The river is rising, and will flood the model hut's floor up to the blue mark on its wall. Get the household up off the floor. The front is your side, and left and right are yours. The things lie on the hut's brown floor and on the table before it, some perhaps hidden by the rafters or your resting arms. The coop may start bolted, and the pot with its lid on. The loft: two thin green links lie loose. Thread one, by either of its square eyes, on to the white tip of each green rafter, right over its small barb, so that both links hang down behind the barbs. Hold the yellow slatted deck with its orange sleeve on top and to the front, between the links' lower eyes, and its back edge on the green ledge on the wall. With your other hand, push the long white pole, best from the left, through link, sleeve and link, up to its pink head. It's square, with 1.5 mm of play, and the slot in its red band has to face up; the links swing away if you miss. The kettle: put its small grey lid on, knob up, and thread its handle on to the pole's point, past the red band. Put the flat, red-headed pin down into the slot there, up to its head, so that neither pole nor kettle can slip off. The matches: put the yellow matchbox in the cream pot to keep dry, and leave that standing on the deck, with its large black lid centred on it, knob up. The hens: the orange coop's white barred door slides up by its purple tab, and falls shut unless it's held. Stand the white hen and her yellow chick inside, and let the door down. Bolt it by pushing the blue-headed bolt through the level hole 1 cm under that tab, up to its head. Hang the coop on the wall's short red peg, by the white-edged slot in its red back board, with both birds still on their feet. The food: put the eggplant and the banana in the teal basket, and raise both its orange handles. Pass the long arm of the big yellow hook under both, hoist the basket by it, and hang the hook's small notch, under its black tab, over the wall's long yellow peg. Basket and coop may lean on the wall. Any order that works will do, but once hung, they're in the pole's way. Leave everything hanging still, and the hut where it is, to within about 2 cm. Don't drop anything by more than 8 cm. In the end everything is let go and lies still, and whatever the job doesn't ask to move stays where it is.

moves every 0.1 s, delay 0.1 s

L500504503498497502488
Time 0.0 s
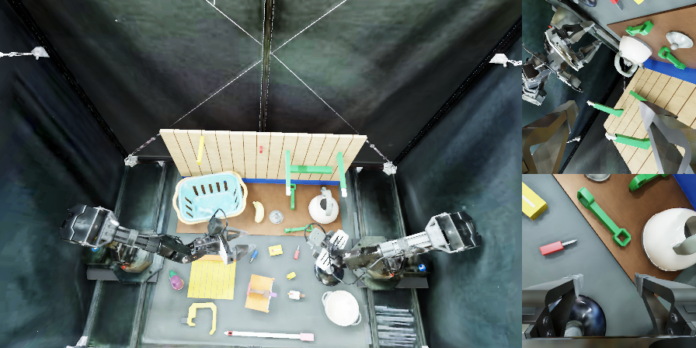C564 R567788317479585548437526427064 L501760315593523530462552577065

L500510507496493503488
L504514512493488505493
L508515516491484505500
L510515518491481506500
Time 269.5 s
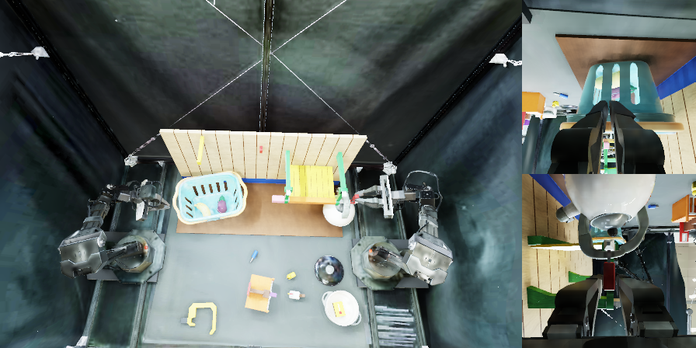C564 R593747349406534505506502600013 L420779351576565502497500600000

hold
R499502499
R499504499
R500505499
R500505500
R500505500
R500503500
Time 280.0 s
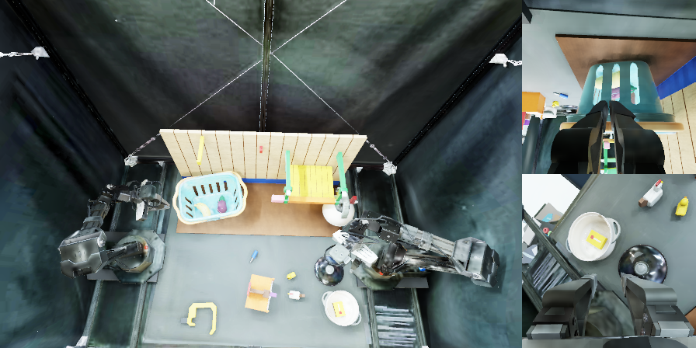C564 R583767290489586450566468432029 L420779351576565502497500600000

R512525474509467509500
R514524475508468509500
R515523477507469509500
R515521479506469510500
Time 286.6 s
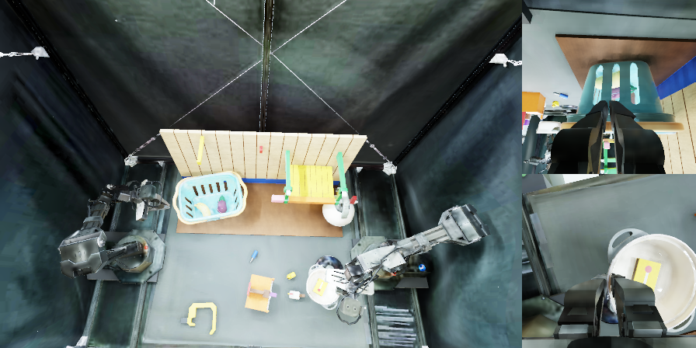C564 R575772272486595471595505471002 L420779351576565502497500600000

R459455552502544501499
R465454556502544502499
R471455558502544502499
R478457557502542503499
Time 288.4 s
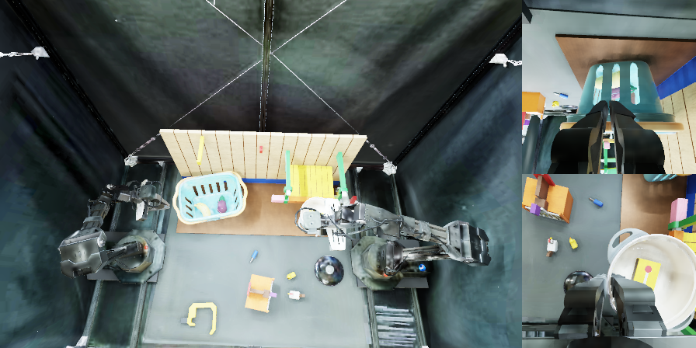C564 R555736315466594508501508400002 L420779351576565502497500600000

hold
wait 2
R500501505
R500501512
R500502516
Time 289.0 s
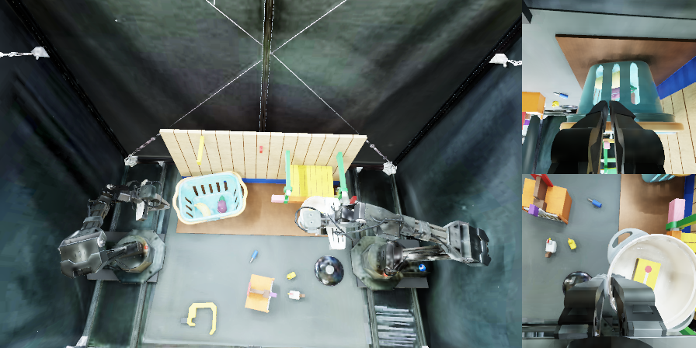C564 R554736316466594508500509400002 L420779351576565502497500600000

R500502517
R500502516
R500502516
R500502516
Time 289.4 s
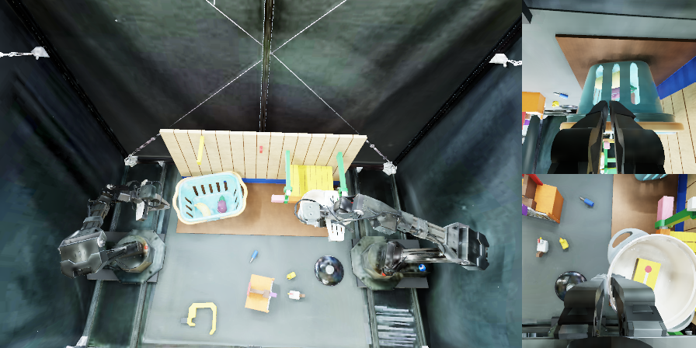C564 R555736322466594509500509400002 L420779351576565502497500600000

R500501516
R500501510
R499501509
R499502511
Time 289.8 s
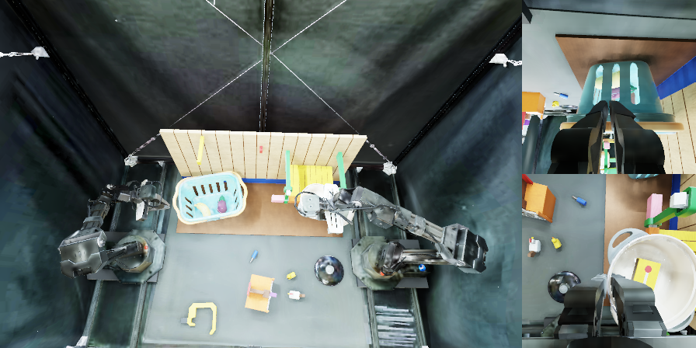C564 R555737328466594509499509400002 L420779351576565502497500600000

R500502515
R500501516
R500501515
R500501515
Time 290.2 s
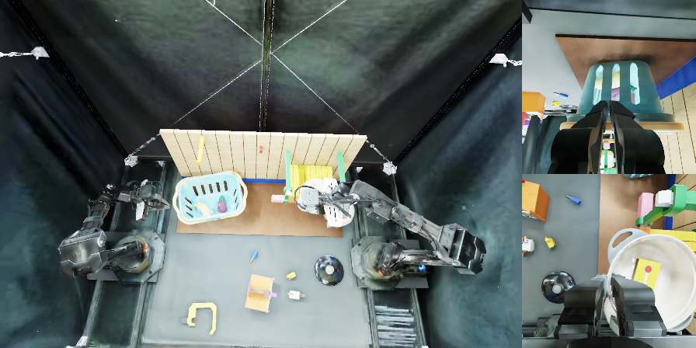C564 R555738334466594509500509400002 L420779351576565502497500600000

R500502515
R499501515
R499501510
R500501510
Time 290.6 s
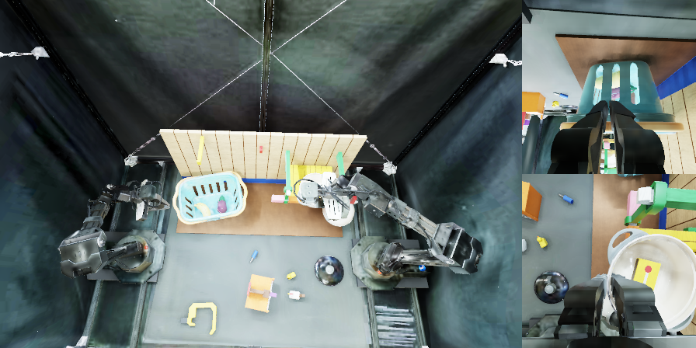C564 R555738339466594509500509400002 L420779351576565502497500600000

R500501511
R500501514
R500501516
R500501516
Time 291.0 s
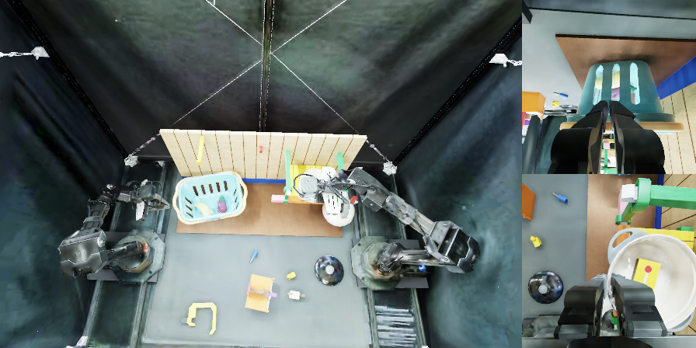C564 R555739344466594509500509400002 L420779351576565502497500600000

R500501515
R499501514
R499501512
R499500509
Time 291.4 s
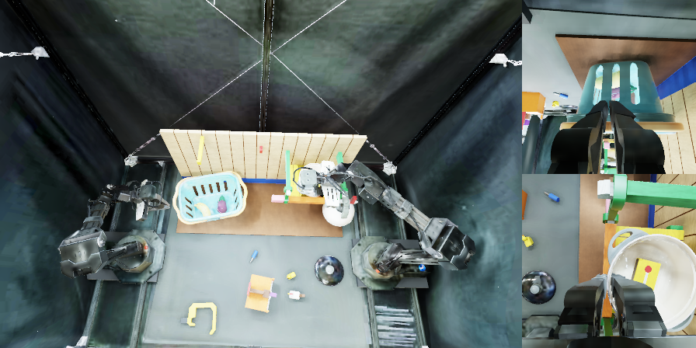C564 R556740350466594509500509400002 L420779351576565502497500600000

R499503506
R500506504
R500507503
R501509501
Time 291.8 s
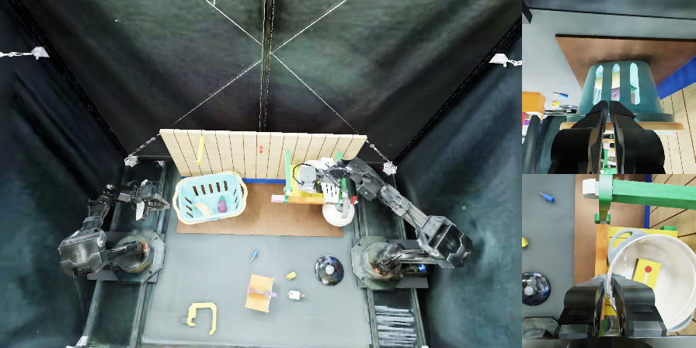C564 R555740353466593509500510400002 L420779351576565502497500600000

R501511500
R502511499
R502510499
R502510499
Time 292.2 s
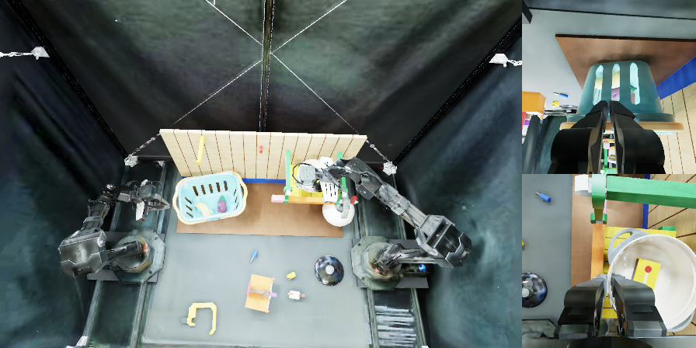C564 R555742355465593510500510401002 L420779351576565502497500600000

R501509499
R501509498
R502508497
R502508497
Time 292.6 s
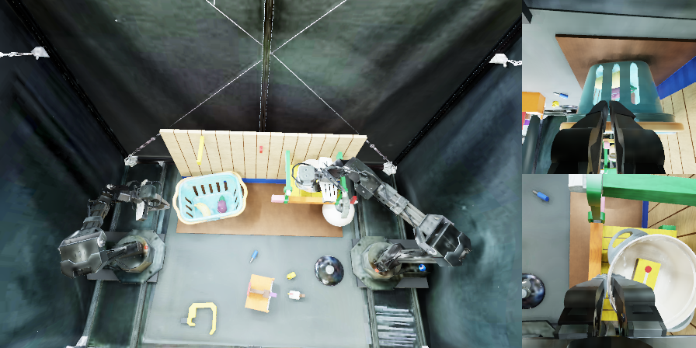C564 R555744356465593510500510401002 L420779351576565502497500600000

R502509497
R502509496
R502509496
R502510496
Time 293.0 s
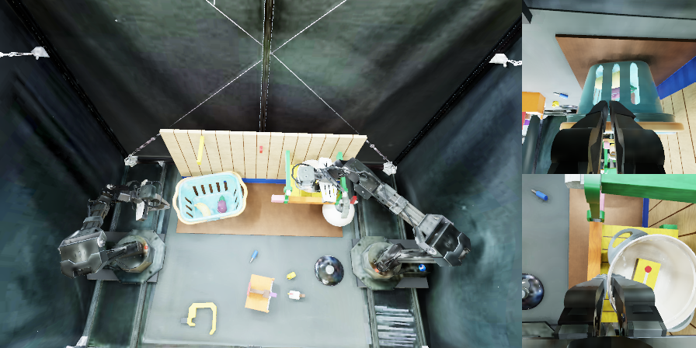C564 R555745356465593510500510401002 L420779351576565502497500600000

R502509496
R503509496
R502509496
R502507496
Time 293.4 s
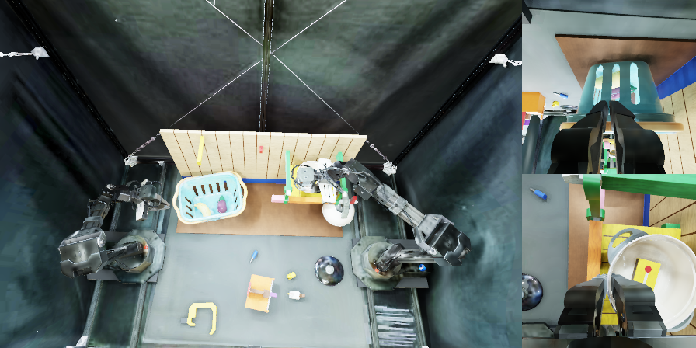C564 R555747356465593510500510401002 L420779351576565502497500600000

R502505496
R502505496
R502505496
R502505496
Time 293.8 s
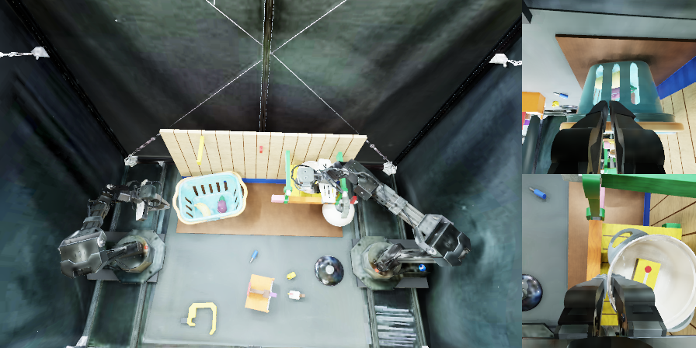C564 R555748356465593509500510400002 L420779351576565502497500600000

R502503498
R501502498
R501501498
R501501498
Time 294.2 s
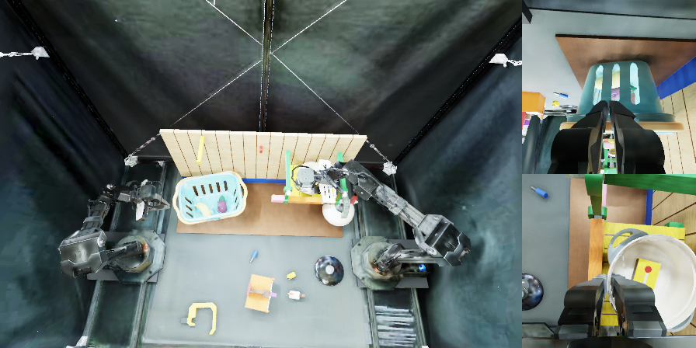C564 R555748356465593509500509400002 L420779351576565502497500600000

R501501498
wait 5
R500501500500500500521
R500501500500500500521
R499500501501500500514
R498498502
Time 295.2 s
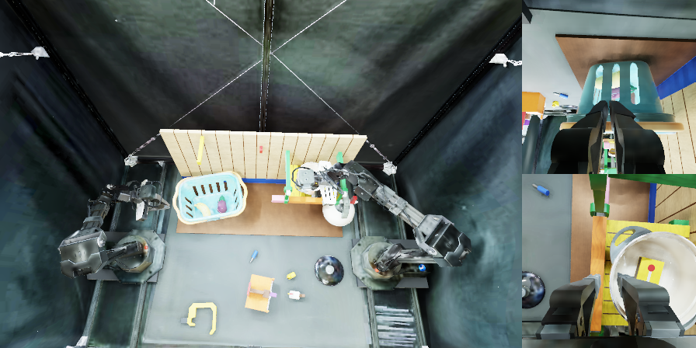C564 R556749355466594507501508400020 L420779351576565502497500600000

R498498502
R498498501
R499498501
R499492500
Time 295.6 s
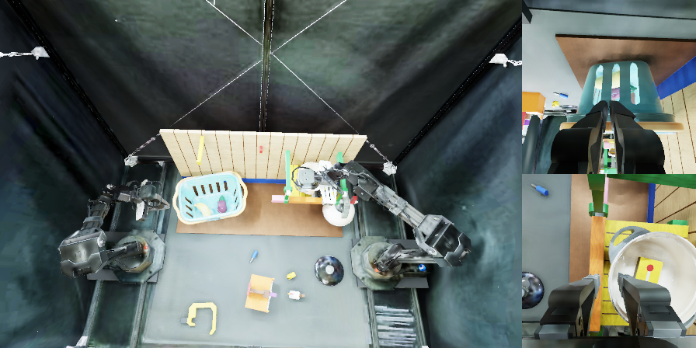C564 R556749355466594508500509400021 L420779351576565502497500600000

R499486499
R499481499
R499485500
R498484499
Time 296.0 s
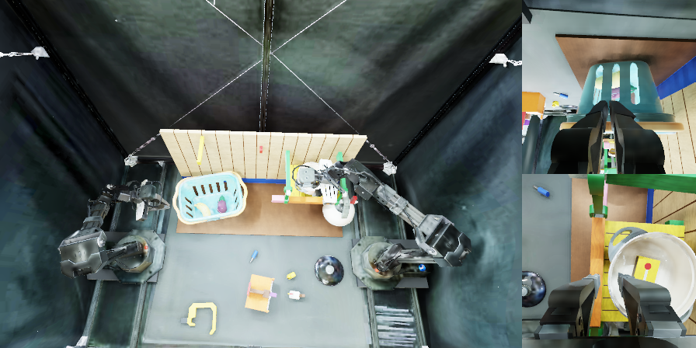C564 R556746355467594508500508400021 L420779351576565502497500600000

R498481498
R498479497
R498484498
R498489498501499501528
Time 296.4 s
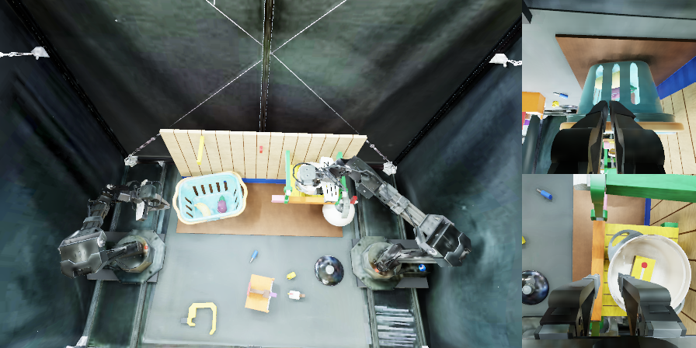C564 R556742355467594508500508400021 L420779351576565502497500600000

R499493499501499501528
R499494499501499501516
R498495499
R498494499
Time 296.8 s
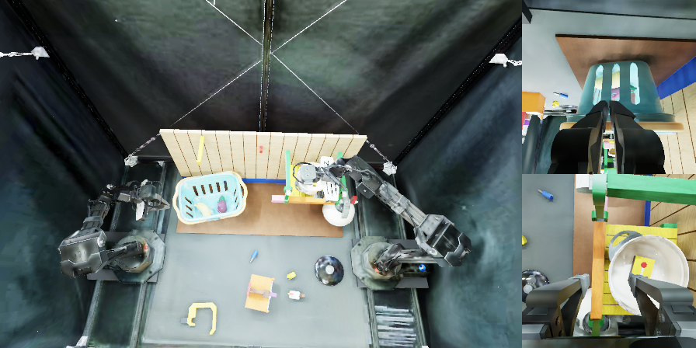C564 R556741354467594508500508400049 L420779351576565502497500600000

R499496499
R499497499
R500498499
hold
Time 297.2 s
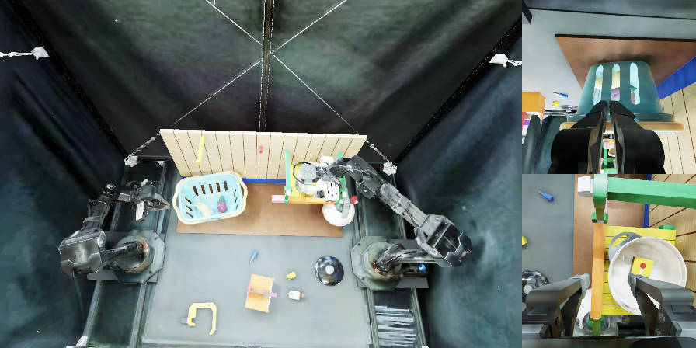C564 R556740354466594508500509400049 L420779351576565502497500600000

hold
hold
R494497490501494502500
R485492469505479504500
R478489449508466506500
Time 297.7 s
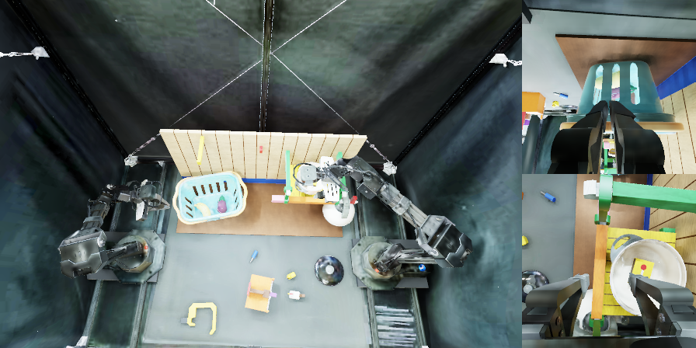C564 R555739352464593508506511401049 L420779351576565502497500600000

R481493450506469505500
R491500471503483503500
R499505491500495500500
R502507500
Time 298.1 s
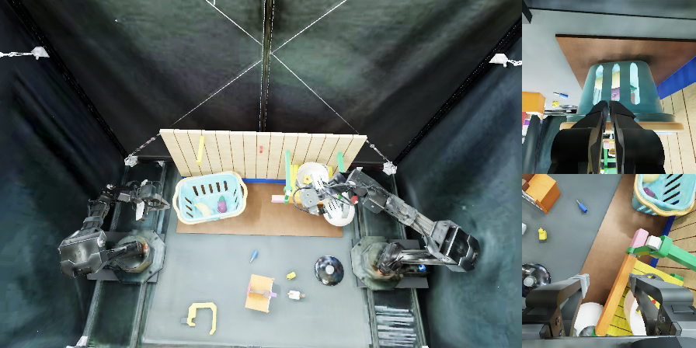C564 R548734339456590503535520409049 L420779351576565502497500600000

R502507501
R502507501
R502507501
R501506501
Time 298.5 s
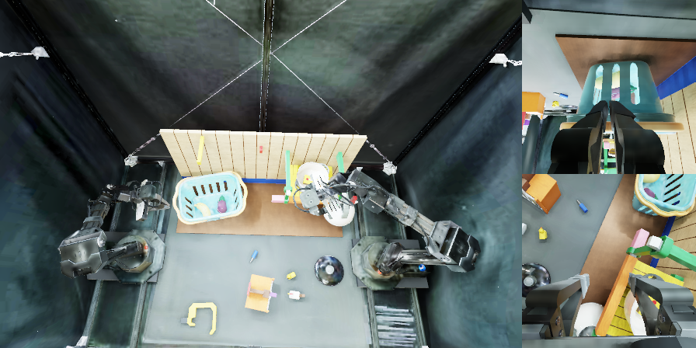C564 R548735338456590503536520409049 L420779351576565502497500600000

R501504501
R501503502
R500502502
hold
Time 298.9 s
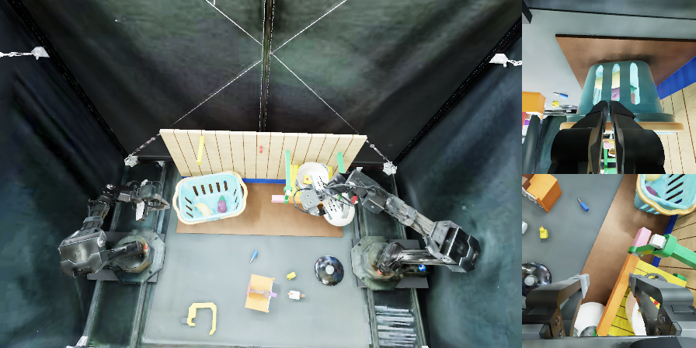C564 R548736338457590502536519409049 L420779351576565502497500600000

hold
R501503499500499499500
R501508497500496499500
R502517491500491497500
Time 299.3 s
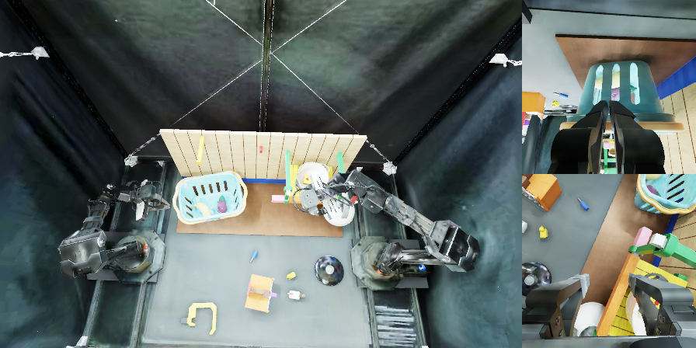C564 R548737338458591502537519409049 L420779351576565502497500600000

R504526486499486496500
R505535480498481495500
R507541475497477494500
R510545470497474494500
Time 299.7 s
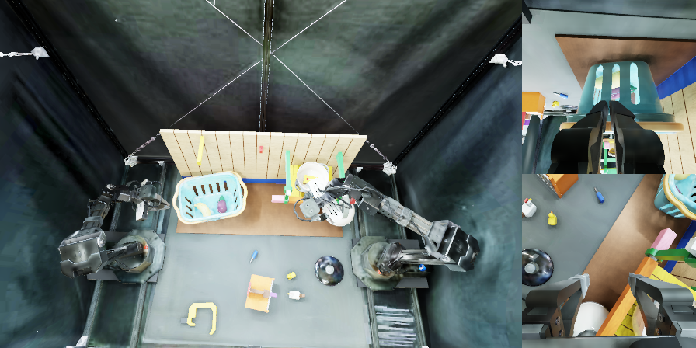C564 R550747335463593494553516417049 L420779351576565502497500600000

R514548466496472495500
R519550463495471495500
R523551461494471495500
R526549460493471496500
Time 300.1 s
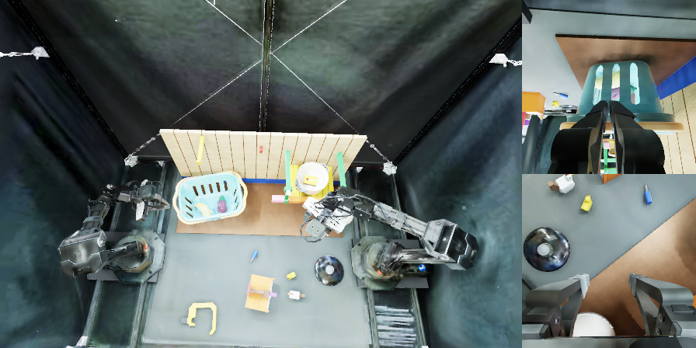C564 R556764324473594479579509440049 L420779351576565502497500600000

R529546460492472497500
R531542460492474497500
R532537463492476498500
R531532465492477499500
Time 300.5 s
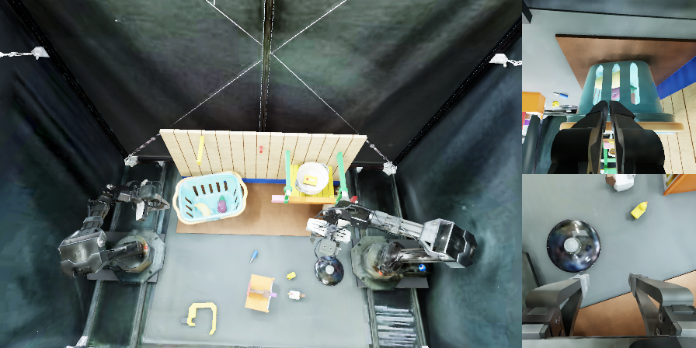C564 R564778313484593466594503465049 L420779351576565502497500600000

R530527469493480499500
R527522473494484499500
R522516478495488499500
R515510485496492499500
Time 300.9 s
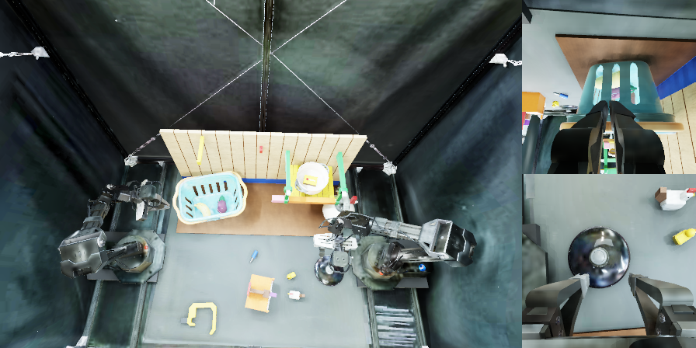C564 R574789303494589456600502491049 L420779351576565502497500600000

R509505490498496498500
R505502494498497498500
R504501495499498499500
R503501495
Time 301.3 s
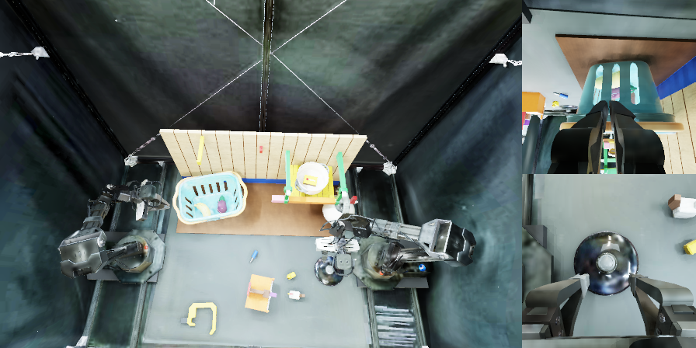C564 R576790301496589454600502495049 L420779351576565502497500600000

R503501496
R503500496
R503500497
R502500498
hold
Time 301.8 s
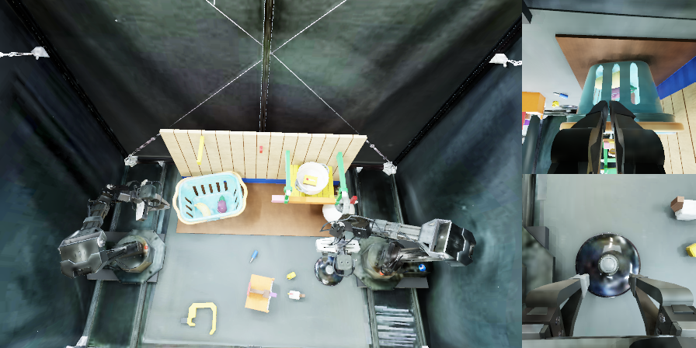C564 R576791300497588453600501496049 L420779351576565502497500600000

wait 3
R499506496
R498520488
R498532483
R501530485
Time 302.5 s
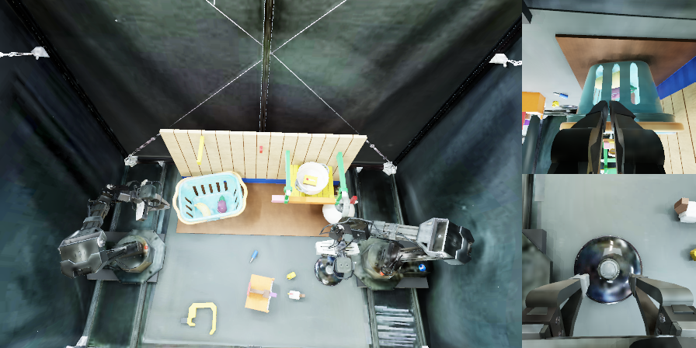C564 R576793298497588453600501496049 L420779351576565502497500600000

R501518492
R501508498
R500503500
hold
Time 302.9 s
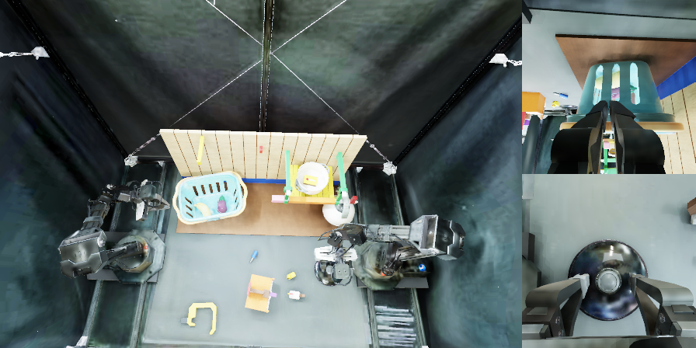C564 R576800294497588453600502496049 L420779351576565502497500600000

hold
hold
hold
R501501500500500499460
R501500500500499499460
